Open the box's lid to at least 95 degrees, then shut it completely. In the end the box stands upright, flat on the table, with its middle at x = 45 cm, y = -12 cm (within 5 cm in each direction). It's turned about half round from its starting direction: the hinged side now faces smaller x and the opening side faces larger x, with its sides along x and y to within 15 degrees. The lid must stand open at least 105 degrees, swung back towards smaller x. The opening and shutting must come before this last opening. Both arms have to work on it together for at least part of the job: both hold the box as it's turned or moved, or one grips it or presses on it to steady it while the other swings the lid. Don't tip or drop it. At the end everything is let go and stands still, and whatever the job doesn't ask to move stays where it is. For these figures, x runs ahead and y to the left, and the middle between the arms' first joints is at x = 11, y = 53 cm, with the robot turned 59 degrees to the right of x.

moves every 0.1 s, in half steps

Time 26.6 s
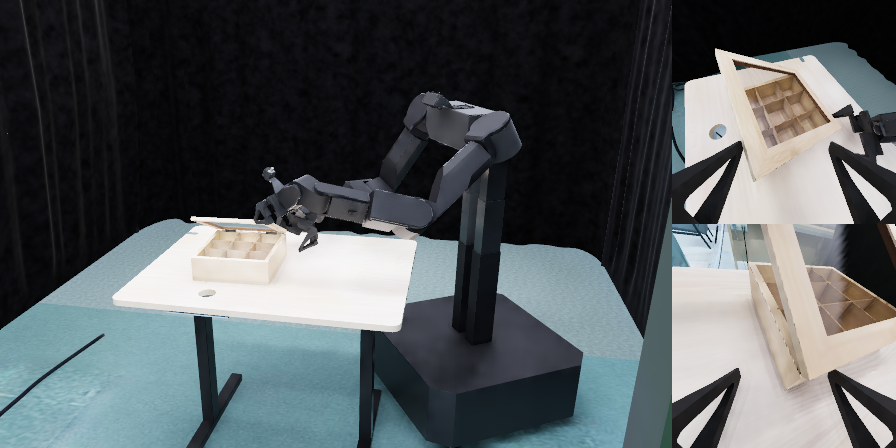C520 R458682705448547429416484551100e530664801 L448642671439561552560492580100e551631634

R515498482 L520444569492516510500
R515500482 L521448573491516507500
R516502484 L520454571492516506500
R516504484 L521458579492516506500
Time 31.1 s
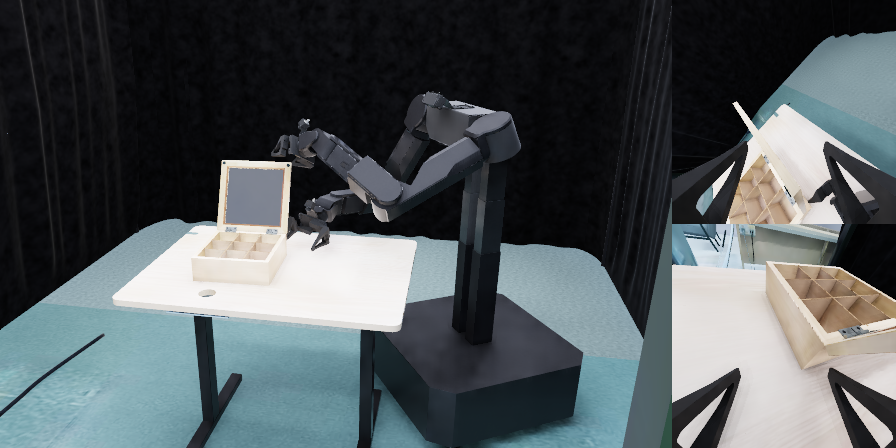C520 R468682708450546427414485549100e536667807 L454619739428545553570548554087e534624656

R499500504 L491540490500496500500
R498500506 L491560478
R497500508 L497576478
R499500504 L497550471500496494492
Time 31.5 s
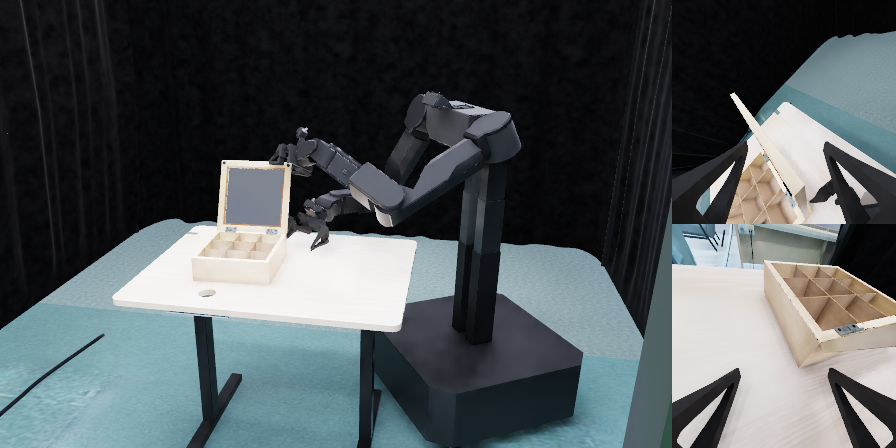C520 R467682709450546427414485549100e536666807 L452627736427544552568548556086e536626654

L496516469503494492492
L494486458510492491478
L490478439514488486483
L487480440510488491491
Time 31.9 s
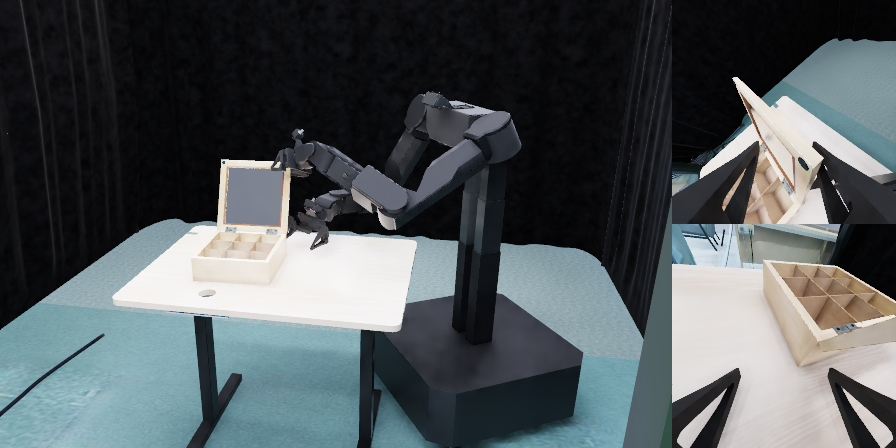C520 R467682709450546427414485549100e536666808 L452626728428546552569538561061e538627650

L486484438510486491493
L488486432514482486492
L487486434513484488495
L488496432513484488500
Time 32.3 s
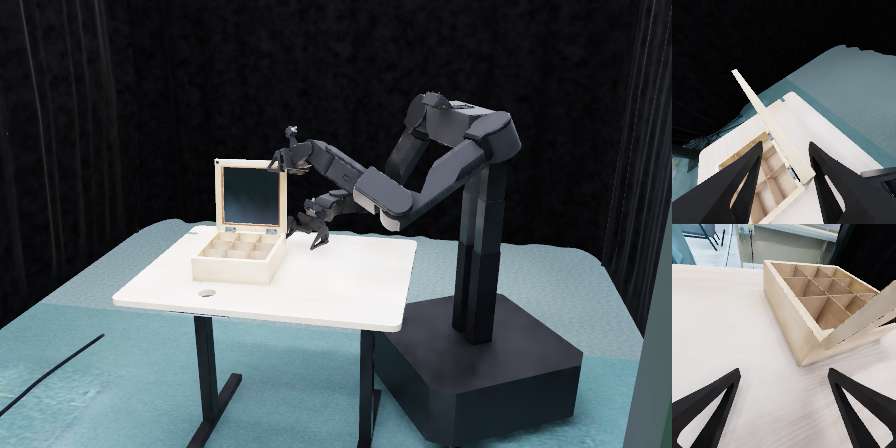C520 R467682709450546427414485549100e536666808 L449623717427547549565527571053e541628646

L489504430516484484500
L490506437513486488500
L489516430514482486500
L490526431517482483500
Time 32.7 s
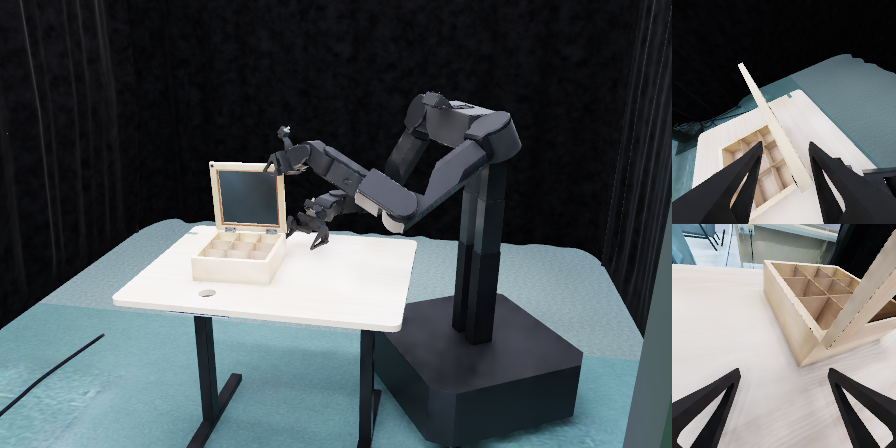C520 R467682709450546427414485549100e536666808 L447622705426548548559513579053e543628642

L493528440514486486500
L493536436512484483500
L494542434515484482500
L494538445514486486500
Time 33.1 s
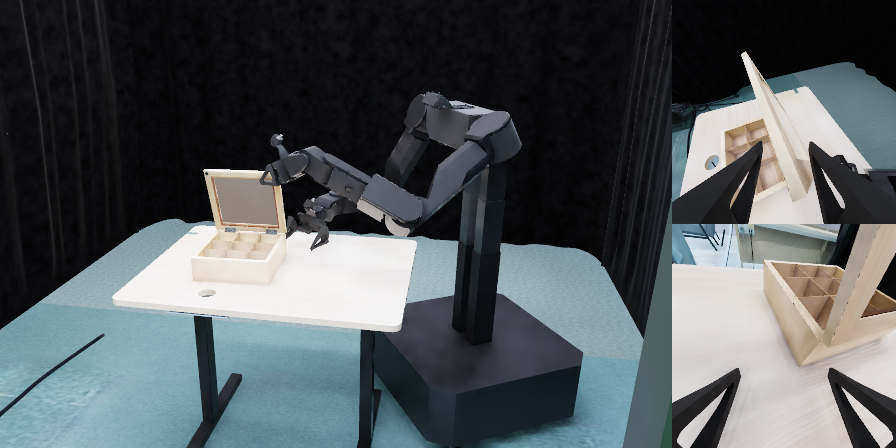C520 R467682709450546427414485549100e536666808 L445625695426549546553501585053e546630640

L493548442514484484500
L494552445517484483500
L495550449514486484500
L496558450514486484500
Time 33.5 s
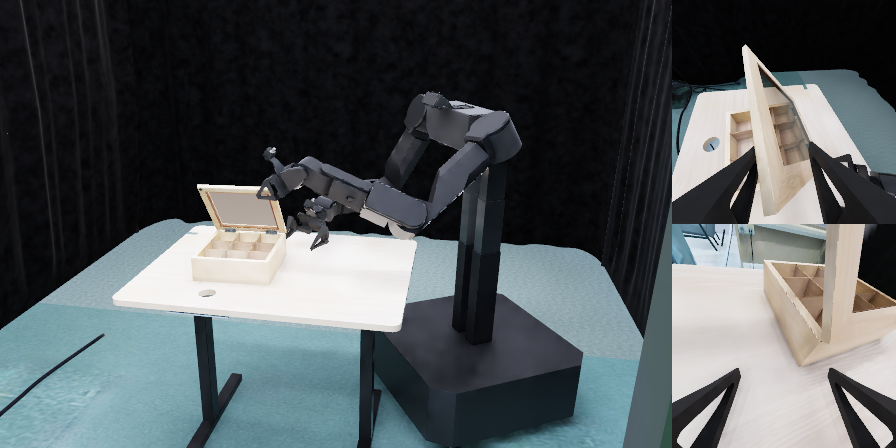C520 R467682709450546427414485549100e536666808 L443633683426552543542486590053e549633638

L496562452516484484500
L498558459515486486500e514530509
L496566463515484486500e513530511
L495570466518482485500
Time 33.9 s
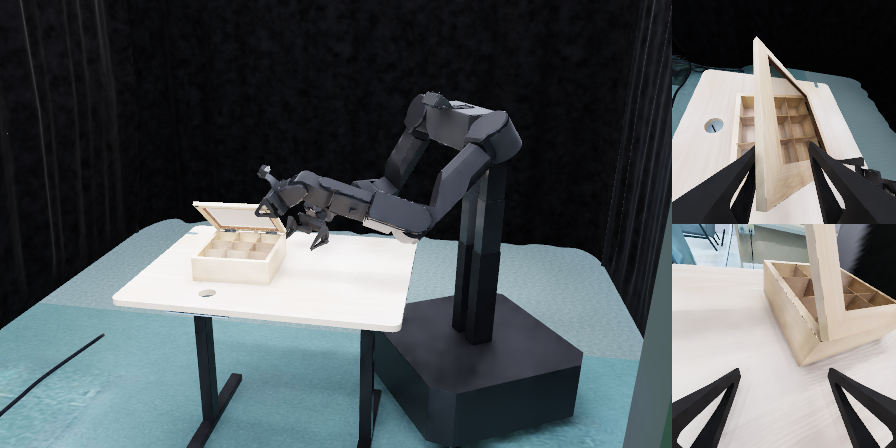C520 R467682709450546427414485549100e536666808 L442643672426554539530474592053e552637638

L496562475515488486500
L497566478517488487500
L495568473517486487500
L497566480515488486500
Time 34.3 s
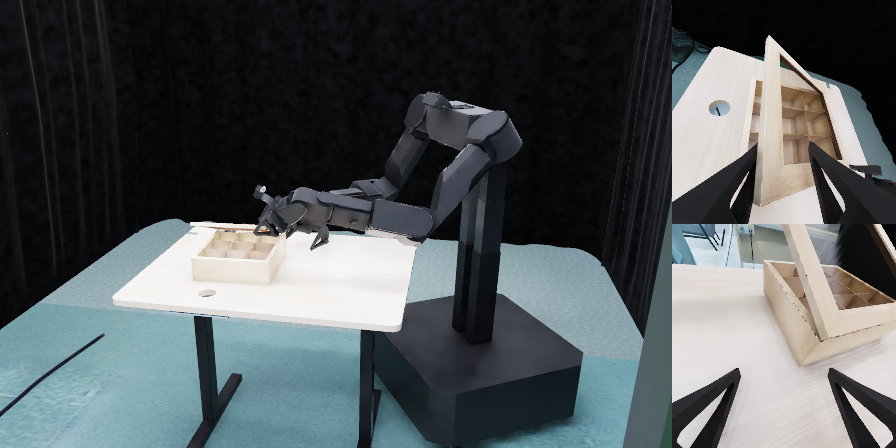C520 R467682709450546427414485549100e536666808 L441654664426556537518463591053e553639639

L496568482515486486500
L493564489519488490500
L496552499513492492500
L498542493509496493500
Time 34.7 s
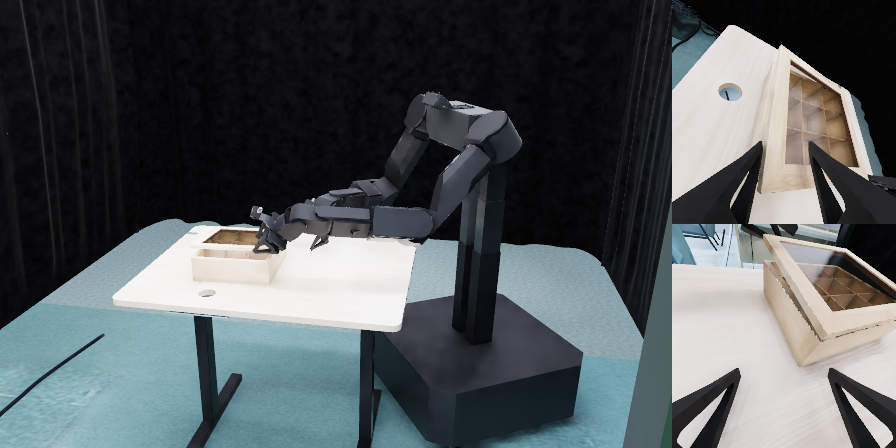C520 R467682709450546427414485549100e536666808 L440663659426557535508455589053e553641639

L496530492508498496500
L496522494506498496500
L496510499
L494498500504500501500
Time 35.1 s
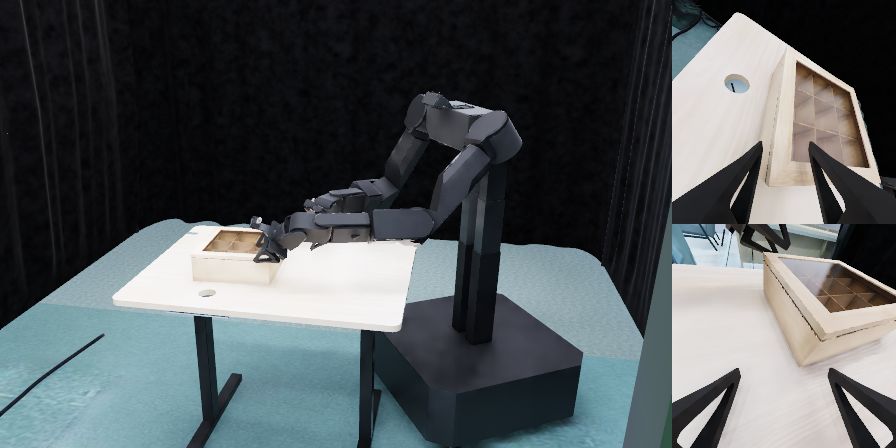C520 R467682709450546427414485549100e536666808 L440669656427559536505453588053e553640639

L500498506494508506540
L508504513484516509540
L508506513488510504531
L511506510488510504512
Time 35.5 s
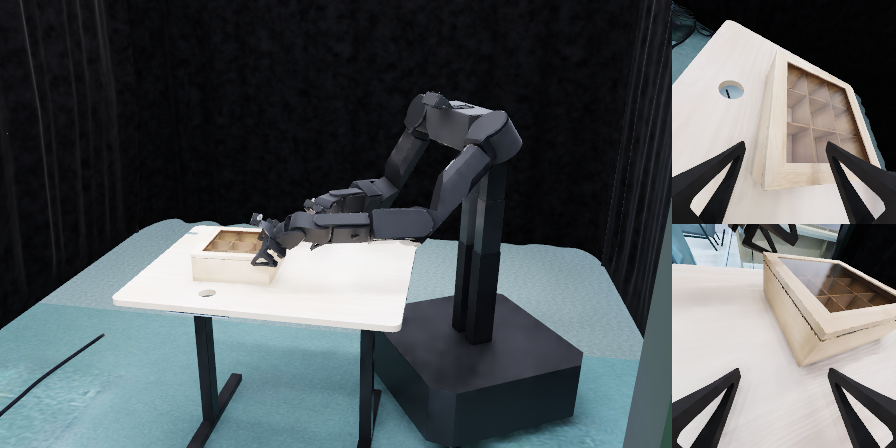C520 R467682709450546427414485549100e536666808 L440667657427557537513458590095e553640639

L512502513482514509500
L514506514483514507500
L516510516485514507500
L517510517482516509500
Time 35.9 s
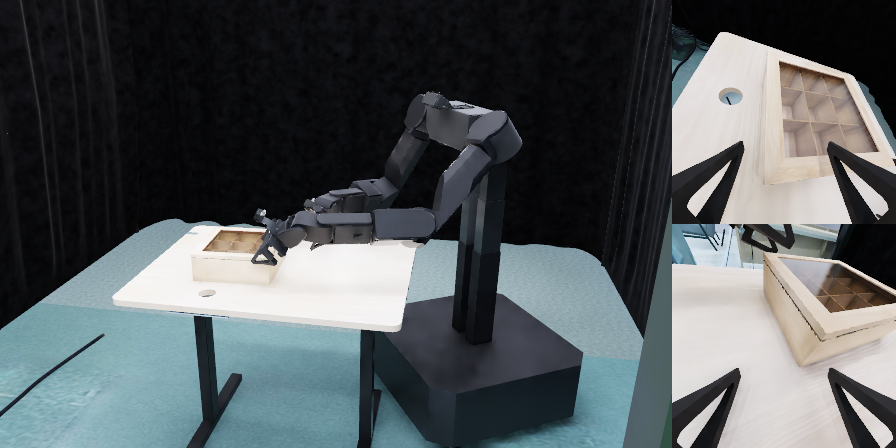C520 R467682709450546427414485549100e536666808 L442667658426556537523469592096e555640637

L517510517485514505500
L511508512493508502500
L505504510
L505504510
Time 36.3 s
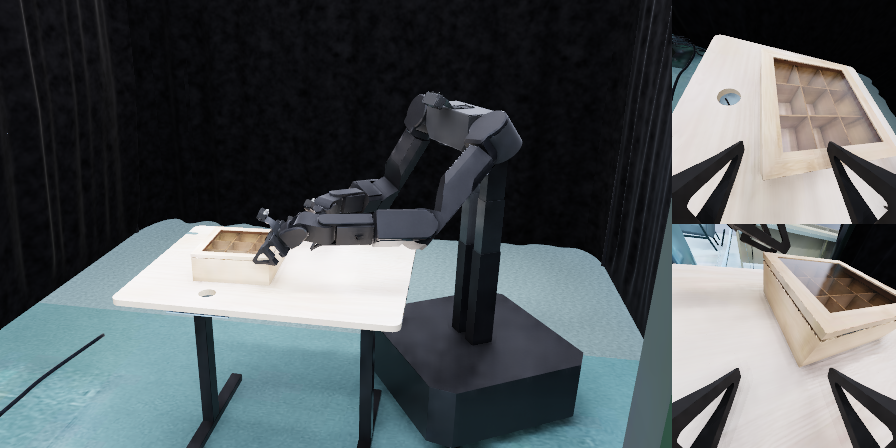C520 R467682709450546427414485549100e536666808 L443668659427557537527473593096e556640636

L503504510e504512508
L503504510
L502502513
L502500507
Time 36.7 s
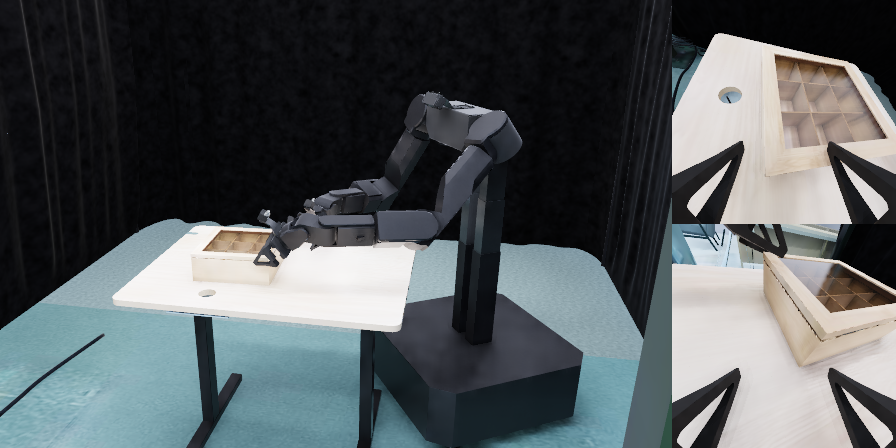C520 R467682709450546427414485549100e536666808 L444669658427557537527475593096e556641636

L502498507
L501500504
hold
hold
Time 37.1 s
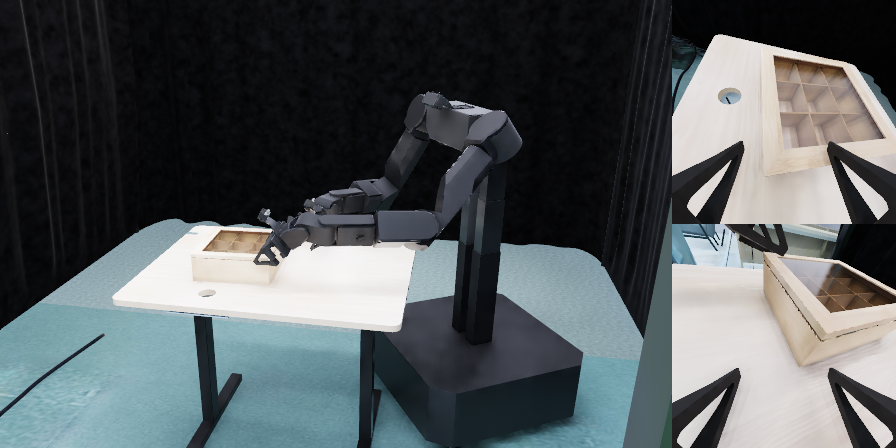C520 R467682709450546427414485549100e536666808 L444669658427557537527475593096e556641636

L501502504
L501502504
L501502504
hold
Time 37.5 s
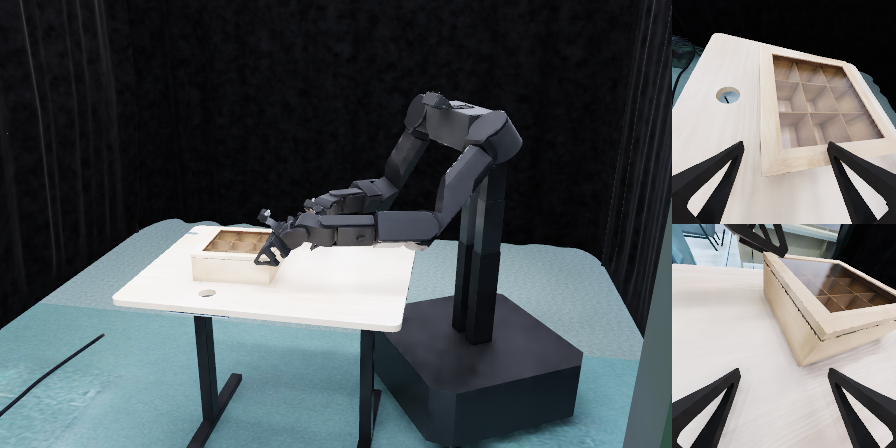C520 R467682709450546427414485549100e536666808 L444669659427557537527474593096e556641636

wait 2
R486500493 L502500507497510501500
R471500486 L506500513499520502500
R458502485 L507502505501520498500
R451490476 L504500495499518497500
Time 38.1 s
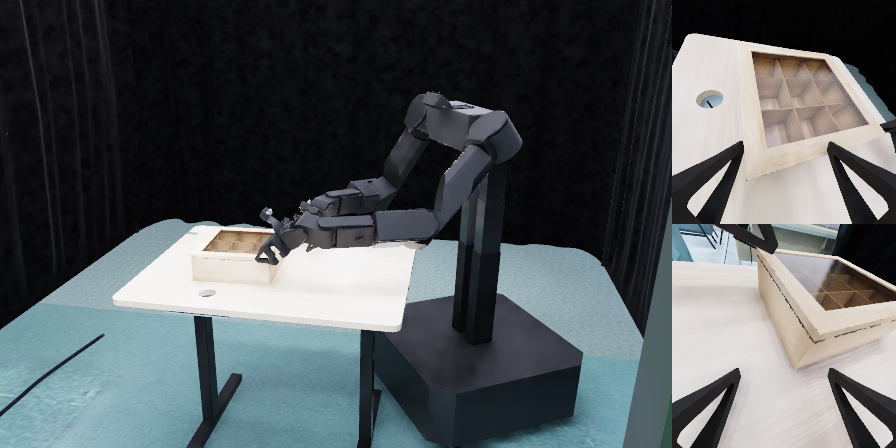C520 R463683709450547427415485550100e534666806 L446669663433556548541475588097e555639636

R468488472 L503500499497516497500
R485494471 L504500506499514497500
R495498471 L504502518501508498500
R494498470 L503502529
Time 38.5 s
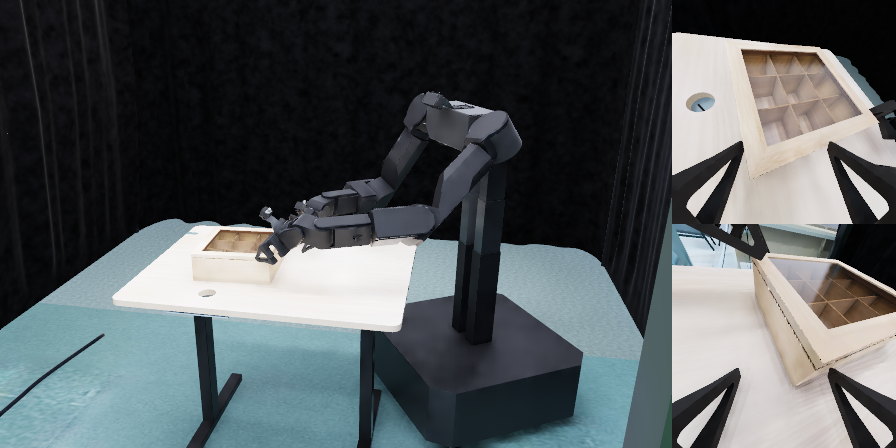C520 R460683706449547428415485550100e531665803 L447669664436558551546475585097e554637635

R494494475 L503490529497504501500
R499492478 L505478529497508503500
R502492477 L506450532494514506500
R504492478 L507424534492516510500
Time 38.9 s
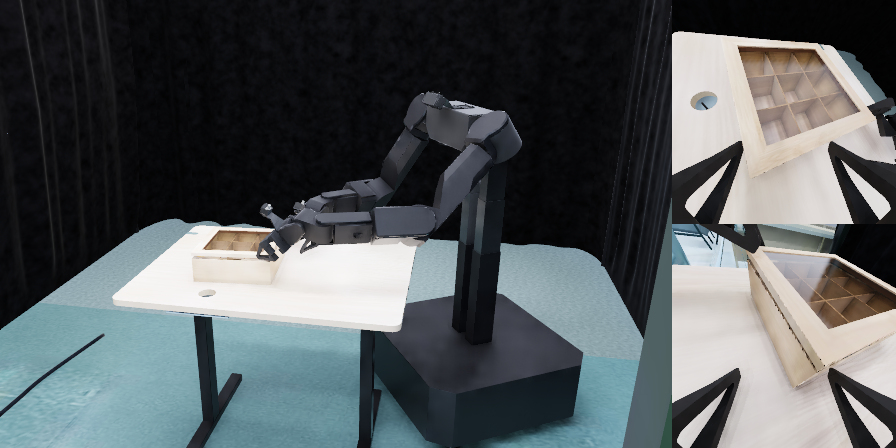C520 R459683706448547428415485551100e531665802 L448667664438561550546477586099e554637635

R504492478 L501432534495514513500
R504492476 L499426544495516513500
R504492476 L502420549492518512500
R504492476 L503412552491518514500
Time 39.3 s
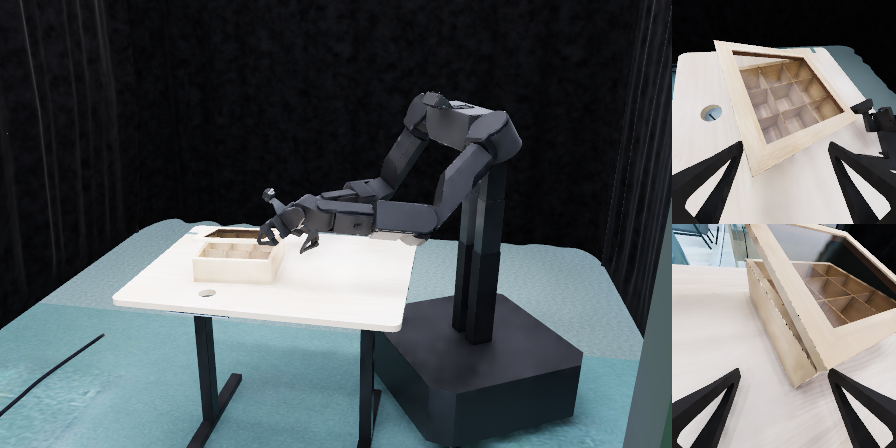C520 R459683706448547429415485551100e531665802 L449656666438561549552484584099e554635633

R504490476 L503412563491518514500
R506490477 L508416568492520512500
R506490477 L508424567492518512500
R505490480 L510434574492518512500e481494519
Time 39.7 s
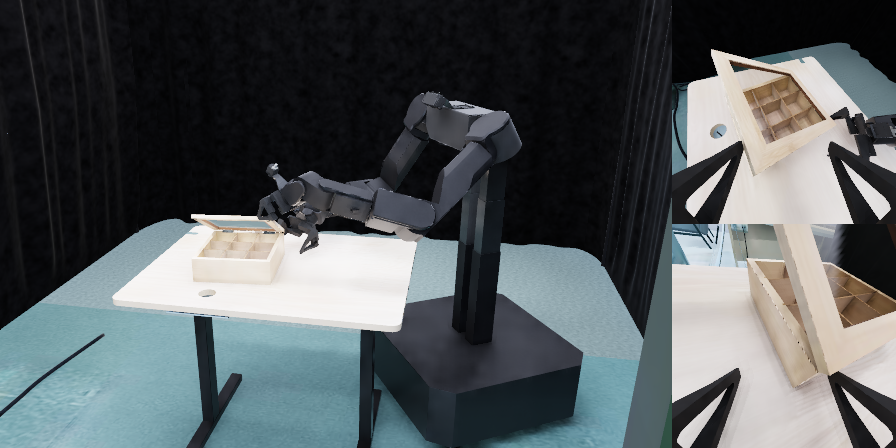C520 R459683705448547429415485551100e530665802 L450641672438561550559493581099e553632632

R506490483 L513440579490518509500e477496522
R506490483 L513446579493518508500
R505492485 L512450585491520507500
R505492487 L515456590489518507500
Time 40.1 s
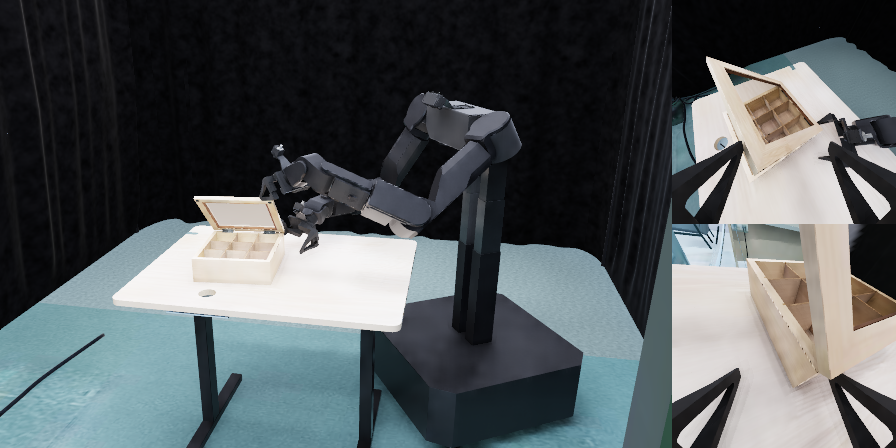C520 R459683705448547429415485551100e530665802 L452631680439561550564501577099e550630634

R506492489 L514464588491518507500
R507494492 L516472593489518507500
R506494494 L517484589488516504500
R508494496 L519490585489516502500
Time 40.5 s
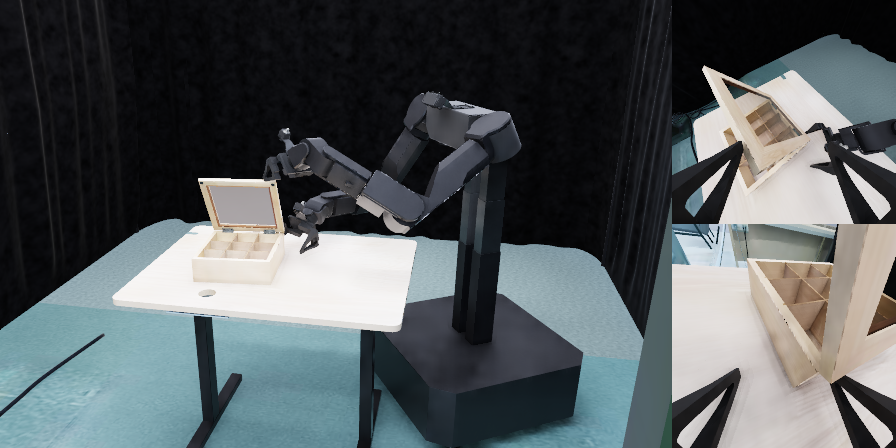C520 R459683705449547428415485551100e530665802 L454622692439560551569509572099e546628638

R513494498 L518498587489516502500
R518494502 L519506585487516502500
R520490503 L519510579487514500500
R521494505 L519518579487514500500
